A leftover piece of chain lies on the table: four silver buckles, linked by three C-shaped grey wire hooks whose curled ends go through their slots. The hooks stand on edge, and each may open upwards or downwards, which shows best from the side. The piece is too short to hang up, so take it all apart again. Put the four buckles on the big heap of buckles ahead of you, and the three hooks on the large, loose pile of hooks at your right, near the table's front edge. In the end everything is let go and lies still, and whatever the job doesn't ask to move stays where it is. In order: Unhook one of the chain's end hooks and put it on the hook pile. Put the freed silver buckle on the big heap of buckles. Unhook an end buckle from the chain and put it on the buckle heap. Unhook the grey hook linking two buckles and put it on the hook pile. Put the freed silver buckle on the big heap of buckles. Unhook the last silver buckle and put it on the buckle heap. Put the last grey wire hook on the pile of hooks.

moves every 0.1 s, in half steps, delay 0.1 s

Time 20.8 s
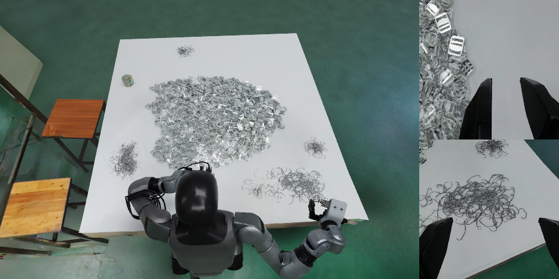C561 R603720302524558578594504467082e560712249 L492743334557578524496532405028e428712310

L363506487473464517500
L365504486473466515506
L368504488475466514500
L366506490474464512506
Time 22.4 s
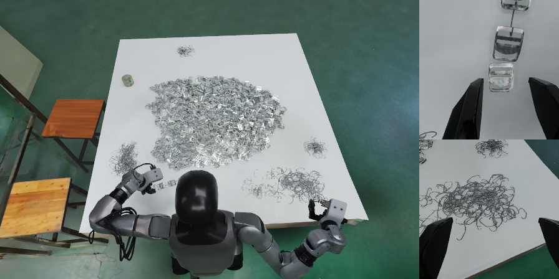C561 R603720302524558578594504468082e560712249 L435754329526596510543498410042e411693285

L492500500
L492500500
L492500500
L492500500
L492500500
L492500500
L492500500
L492500500
L490506500
L490512500
L490522500
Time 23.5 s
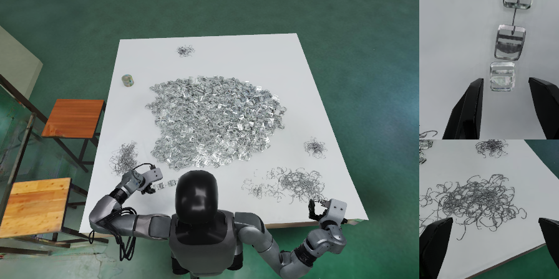C561 R603720302524558578594504468082e560712249 L434755329525596510544498410042e411693285

L492528500500502502500
L492524500
L494516499
L494508499500498502473
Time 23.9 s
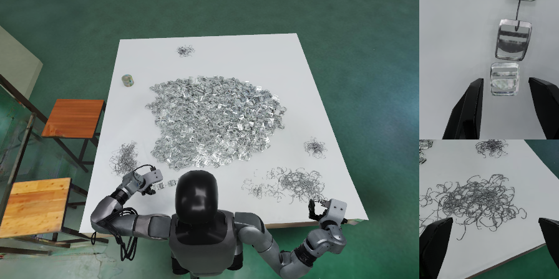C561 R603720302524558578594504468082e560712249 L434759329525596510542498409042e411696285

L496504499500498500473
L496502499500498500484
L496502499498498500490
L496502499499498502490
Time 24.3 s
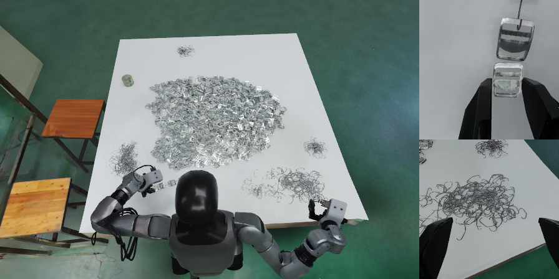C561 R603720302524558578594504468082e560712249 L434759329525596510542499409026e411696285

L496502499498498500490
L495502497
L496502499
L496502499
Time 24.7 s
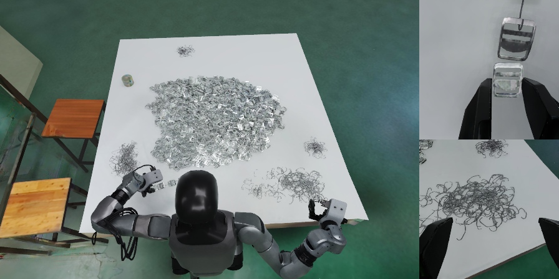C561 R603720302524558578594504468082e560712249 L433759329525596510543498410026e411696285

L495502497
L495502497
L496502499
L497502497
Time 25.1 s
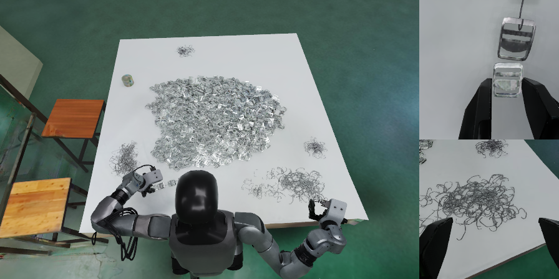C561 R603720302524558578594504468082e560712249 L433759329526596510543498410026e411696285

L495502497
L495502497
L495502497
L497502497
L497502497
L495502497
L495488497
L495472497
L508442527508494500490
L528420557518488496490
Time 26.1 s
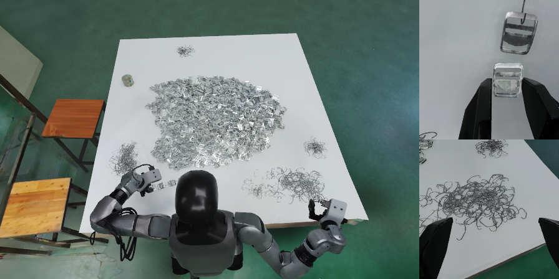C561 R603720302524558578594504468082e560712249 L432755330524596512544500410026e412695286

L541412587527480494490
L545418594527474492490
L543438603527472494490
L538454608526470496490
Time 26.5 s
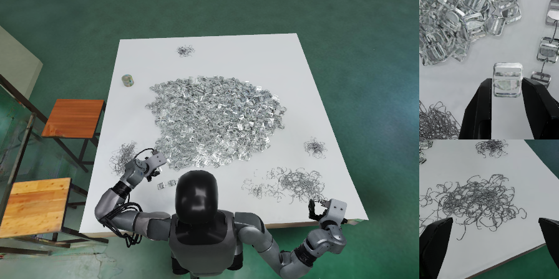C561 R603720302524558578594504468082e560712249 L444738349529590533552514416026e415699295

L532476612526468498490
L533486615528468497490
L532494618530468497490
L533494624532470497490
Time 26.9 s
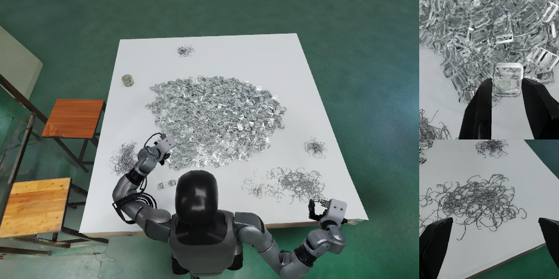C561 R603720302524558578594504468082e560712249 L453735369526581552566525429026e424706310

L529504614530472497490
L527510607528476497490
L513524573518484500490
L505530546513492501490
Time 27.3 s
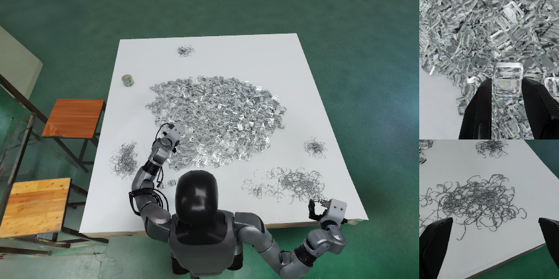C561 R603720302524558578594504468082e560712249 L460739386520573565575531442026e435712317

L496524526507498503490
L504520516
L502504510504502501514
L506498507504502501513
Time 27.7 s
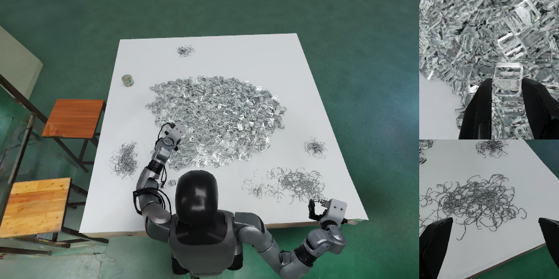C561 R603720302524558578594504468082e560712249 L459744388519572567576532444028e437714318

L503494505504500501510
L503492505
L505492503
L505492503
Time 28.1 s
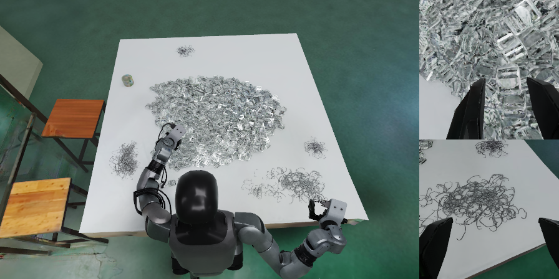C561 R603720302524558578594504468082e560712249 L459744388518572567576533444038e438714318

L505492503
L505490503
L505490503
L505490503
L505490505
L505492505
L503492503
L503492503
L503492503
L503492503
L503492503
L503492503
L503492503
L503494503
L502496501
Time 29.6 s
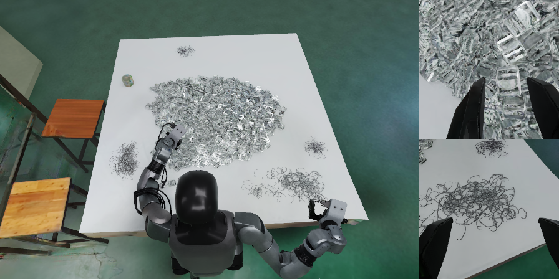C561 R603720302524558578594504468082e560712249 L459743389518571568576534444038e437714318

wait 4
L500486492
L500474484
L488476441495514495500
L475488401487528489500
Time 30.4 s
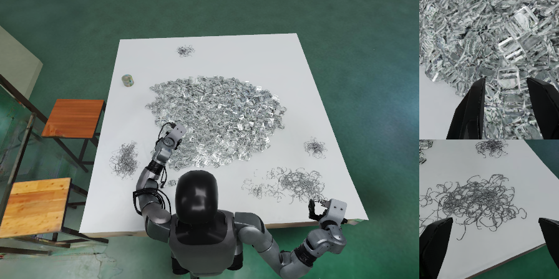C561 R603720302524558578594504468082e560712249 L458740386519571568575534443038e433714314

L466506366482542484500
L476514356480552478500
L478514355481556474500
L477508359485558473500
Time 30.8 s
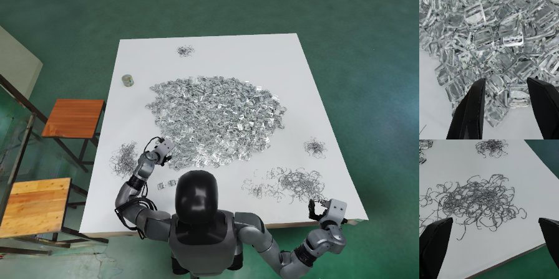C561 R603720302524558578594504468082e560712249 L448746360539578549561517423038e419712297

L476502364487558470505
L471498367489558472505e479482402
L474506406495542479500e495504433
L475520438501530487500
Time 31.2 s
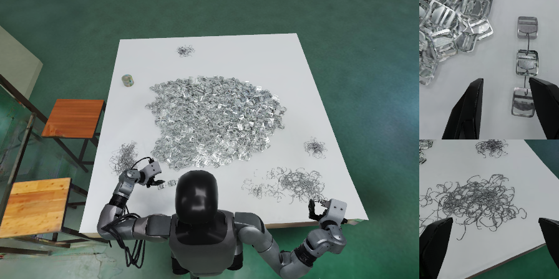C561 R603720302524558578594504468082e560712249 L444750335564573523536498407043e412709280

L483526471501514496500
L488530484498506499500
L492520492
L494514491
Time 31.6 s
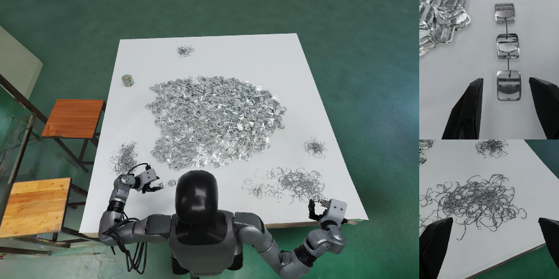C561 R603720302524558578594504468082e560712249 L443753333567571521529500404043e413711277

L495508489
L496506491
L496506491
L496506493
L496506491
L496506491
L496506491
L496504493
L496504493
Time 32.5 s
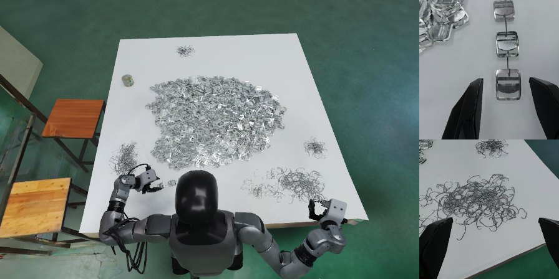C561 R603720302524558578594504468082e560712249 L442753332567571520529500404043e413712277

L497504495
L497504495
L495504495
L497504495
L497504495
L497504495
L497504495
L497504495
L497504495
L497504495
L497502495
L497502497
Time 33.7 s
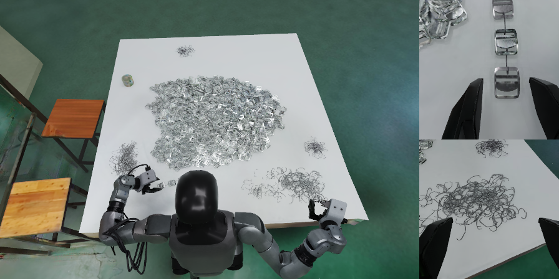C561 R603720302524558578594504468082e560712249 L442754332567571520530499404043e413712276

hold
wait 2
L500506500
L502512500
L502522500
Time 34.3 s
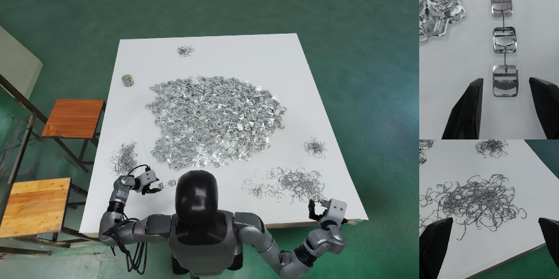C561 R603720302524558578594504468082e560712249 L442755332567571519529498404043e413712276

L504530499
L502526500
L502518500
L500510500500502500473
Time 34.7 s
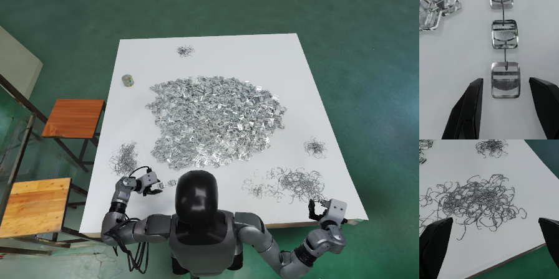C561 R603720302524558578594504468082e560712249 L442759331567572519529498404043e414714277

L502506500502500500473
L501504498500500500483
L503502497500500498490
L503504497498500499490
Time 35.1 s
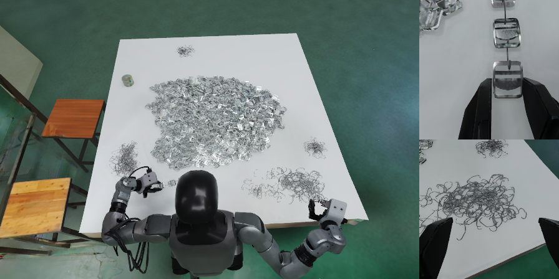C561 R603720302524558578594504468082e560712249 L442759332567571520529500404026e414714277

L501504498498500499490
L501504498
L501504498
L501504498
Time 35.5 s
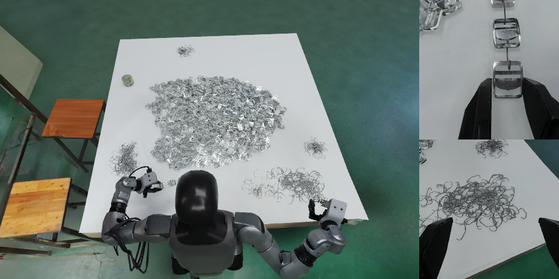C561 R603720302524558578594504468082e560712249 L442759332567571519528499404026e414714277

L501504498
L501504498
L501504498
L501502498
L501502498
L501502498
L501502498
L501502498
hold
L501502498
L501498498497500505490
L500494500495500512490
L500492500489500525490
L498488500484502537490
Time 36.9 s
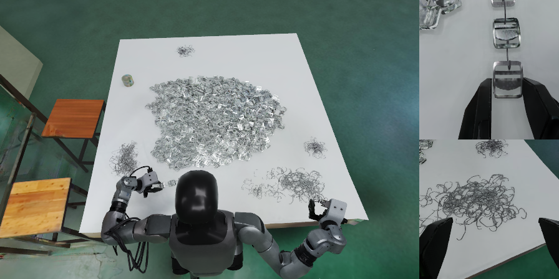C561 R603720302524558578594504468082e560712249 L442759332563576517529497404026e414712279

L499486502482502547490
L498488500481502550490
L497492497477502553490
L494496493475500553490
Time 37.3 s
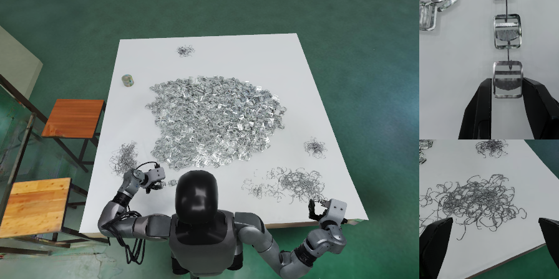C561 R603720302524558578594504468082e560712249 L443756333541591507528495404026e413707287

L492500492474500555490
L491504488474500555490
L491504490474502555490
L489502490476502555490
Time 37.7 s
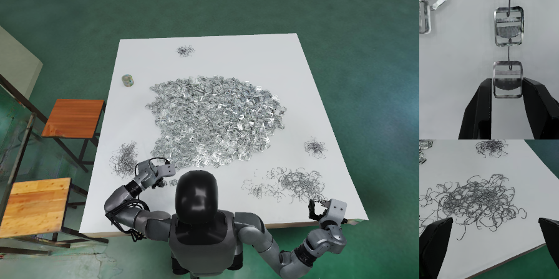C561 R603720302524558578594504468082e560712249 L444754333511599494527491404026e418705301

L488502493476502555490
L486500495476500555490
L487500497479500552490e564460569
L489498496482500547490
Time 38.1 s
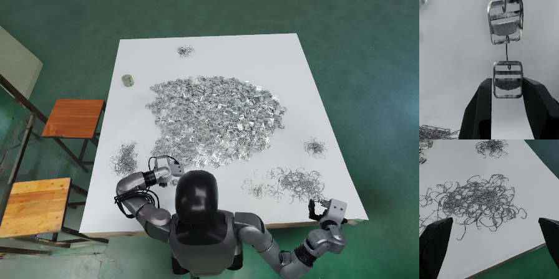C561 R603720302524558578594504468082e560712249 L445754333480596483525488404026e427701314

L493500496486496530490
L499498502495496515490
L506496509
L513492513
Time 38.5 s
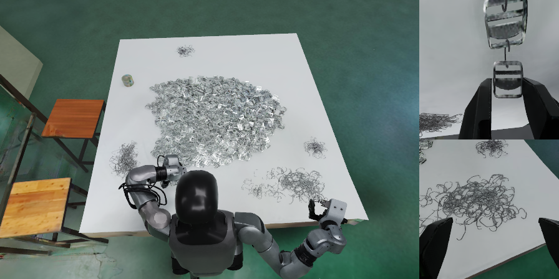C561 R603720302524558578594504468082e560712249 L445755332467591475528484405026e434698320

L511492514
L509490512e512478509
L505490513e510478508
L504492507
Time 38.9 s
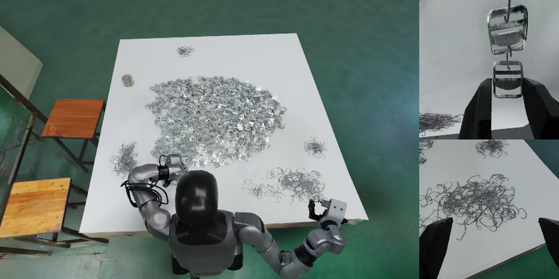C561 R603720302524558578594504468082e560712249 L447754332467591475528484405026e435698321

L502496508
L503494512
L503492512
L501492512
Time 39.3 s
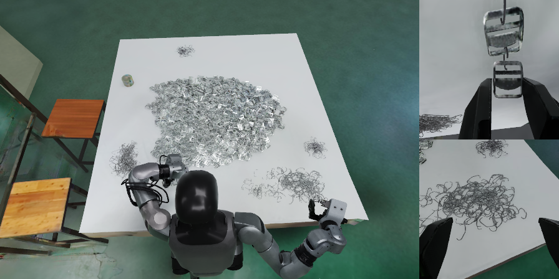C561 R603720302524558578594504468082e560712249 L447755332467591475528484405026e436697321

L500492510
L503492512
L503492512
L501492512
L501492512
L501492512
L501492512
L503492512
L505492513
L509490512
L511488512
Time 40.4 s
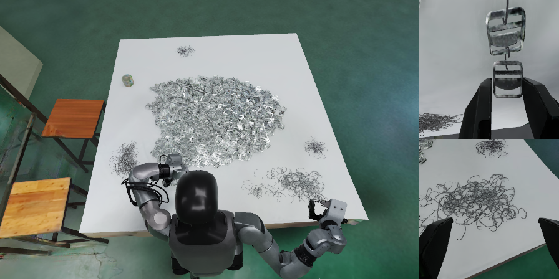C561 R603720302524558578594504468082e560712249 L447754333467591476528485405026e436696322

L509482510
L506478507
L506480507e507468504
L503484505e507468503
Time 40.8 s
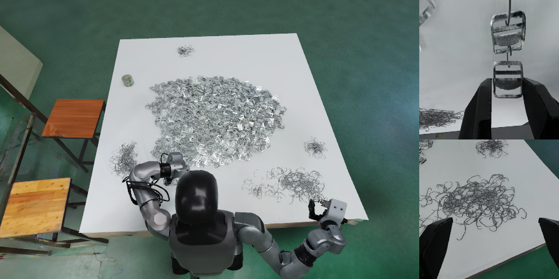C561 R603720302524558578594504468082e560712249 L448752334467592477528487405026e437694322

L502490500
L500496502
L501496506
L502494508
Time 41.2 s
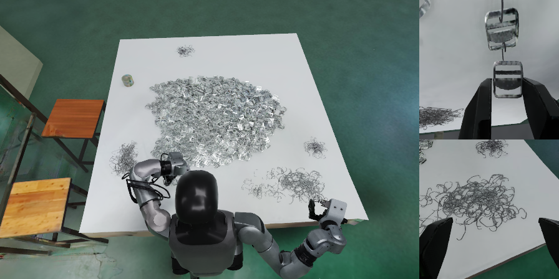C561 R603720302524558578594504468082e560712249 L448751333467591475528485405026e438692323

L502494508
L502494508
L502494508
L502494508
L502494508
L502494508
L502494508
L501496506
L501498504
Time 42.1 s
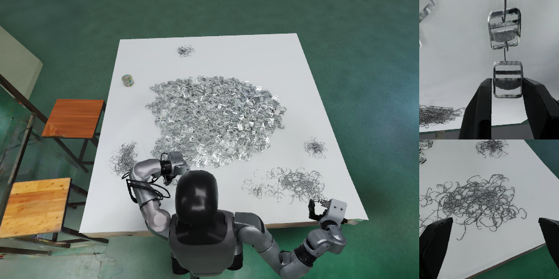C561 R603720302524558578594504468082e560712249 L448751334467591476528486405026e438691323

L501498504
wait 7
L500486500
L500472502
L509456531515488486490
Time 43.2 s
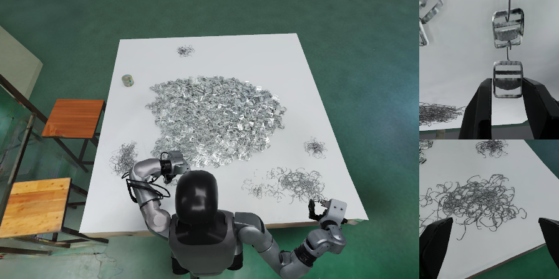C561 R603720302524558578594504468082e560712249 L448748335468592478529488405026e438690322

L519450555530476472490
L529450581542468461490
L533450597550466459490
L535462605552464457490
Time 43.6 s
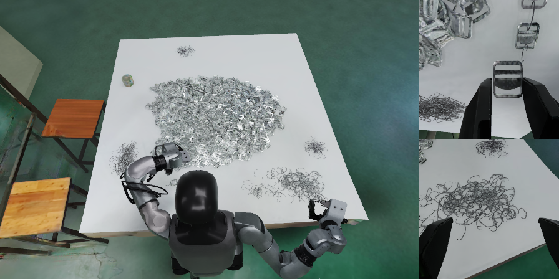C561 R603720302524558578594504468082e560712249 L453741346488599494542499409026e435688321

L532468610554462459490e496528501
L533476613556462458490e505542505
L537482613553464455490
L532496599546468460490
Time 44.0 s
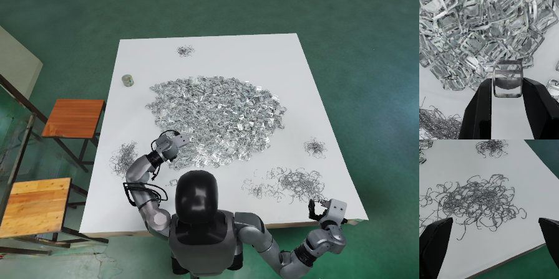C561 R603720302524558578594504468082e560712249 L458739364510597523562512423026e436695321

L526500593542472468490
L513514565528482481490
L506526542517492492490
L499526523508498500490
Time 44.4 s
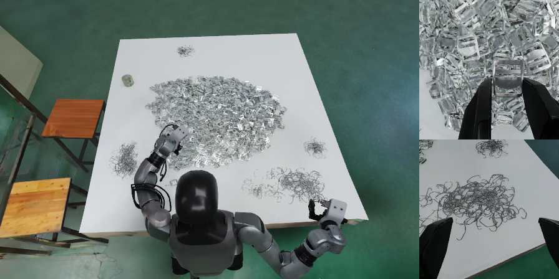C561 R603720302524558578594504468082e560712249 L462742376519589541574514434026e438704322

L503520514
L500510508502500501514
L501504504502500500513
L500500502502502500509
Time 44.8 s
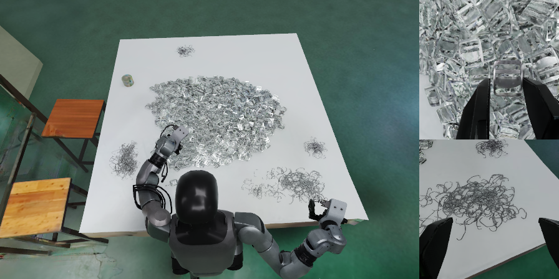C561 R603720302524558578594504468082e560712249 L461745377519589542574515435037e439706321

hold
hold
hold
hold
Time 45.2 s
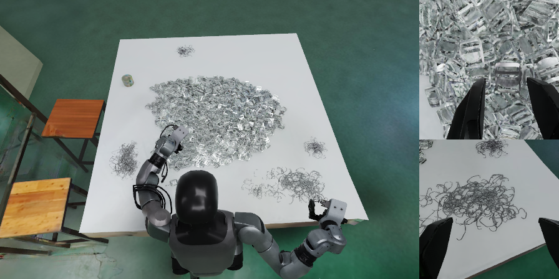C561 R603720302524558578594504468082e560712249 L462745378519589542574515434038e439706321

hold
hold
hold
L500490492
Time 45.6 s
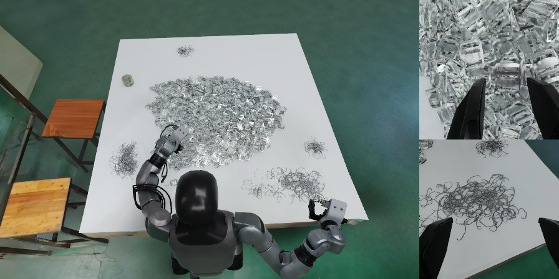C561 R603720302524558578594504468082e560712249 L462745378520588542573515434038e438706321

L500478484
L501478444489510507500
L503486409478524513500
L505506373466540522500
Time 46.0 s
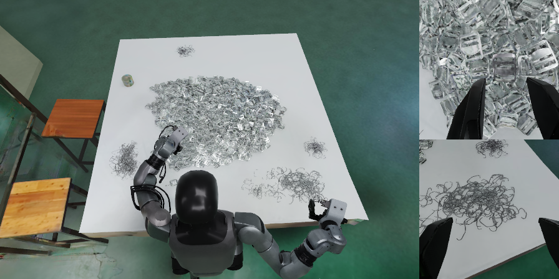C561 R603720302524558578594504468082e560712249 L460741371517591539570516430038e435703320

L509526356459550526500
L511540345453554527493
L511546339451556528493
L507552379462540521495
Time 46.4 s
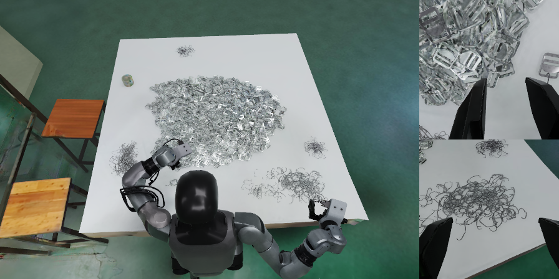C561 R603720302524558578594504468082e560712249 L462744348510599514542508410032e430697317

L501558418472524513500
L500548465487510505500
L503532487494504501500
L503516497e503492503
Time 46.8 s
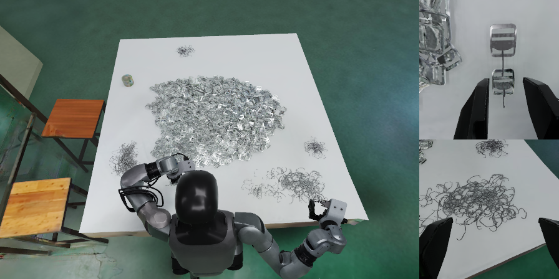C561 R603720302524558578594504468082e560712249 L462752337505600500532498405031e429697317

L502508501e502488501
L501504496
L501504496
hold
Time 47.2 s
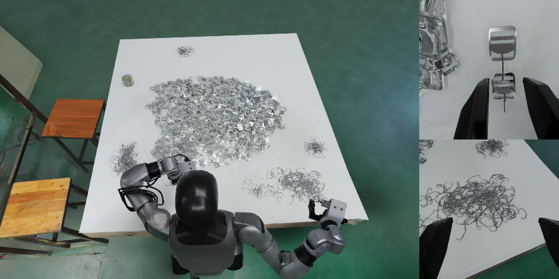C561 R603720302524558578594504468082e560712249 L462753337505600501531500405031e430696317

hold
hold
L500506502500494500500
L503512505500490500500
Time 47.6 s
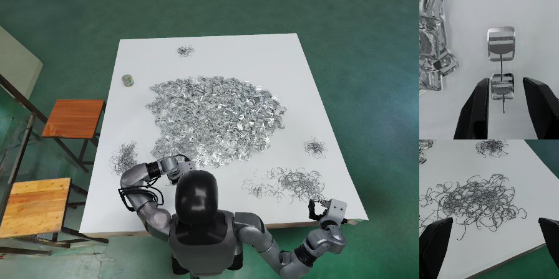C561 R603720302524558578594504468082e560712249 L462754337505600501532500405031e430696317

L505518503500490500500
L505520505500494500500
L502516501e503490503
L502512501e500480502
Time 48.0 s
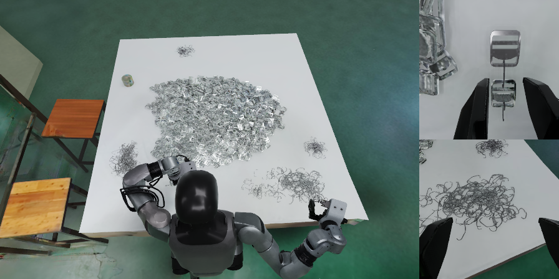C561 R603720302524558578594504468082e560712249 L462756338504600502535501407031e431698318

L501508496
L499510494
hold
hold
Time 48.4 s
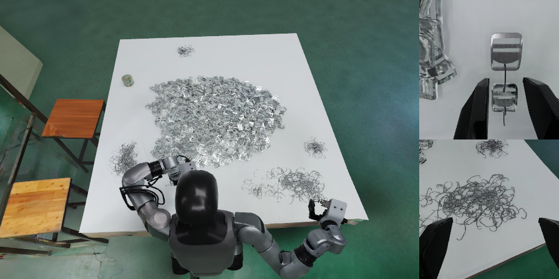C561 R603720302524558578594504468082e560712249 L462758338504600501535500406031e431696318

hold
hold
hold
L500498500500498498470
L500500500500498498470
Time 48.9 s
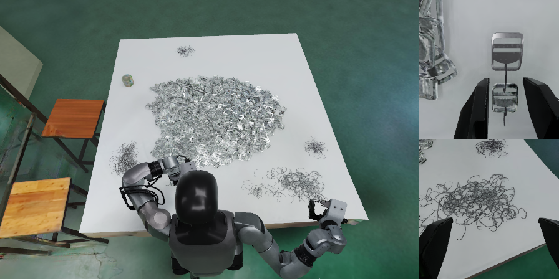C561 R603720302524558578594504468082e560712249 L462758338504600502536500407018e431696318

L502500500500500500483
hold
hold
hold
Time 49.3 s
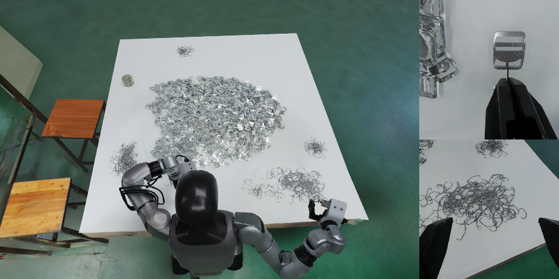C561 R603720302524558578594504468082e560712249 L462758338504600502536500407001e430696318

L503496497501500496500
L503492497502500489500
L502488500509500475500
L502486500514502464500
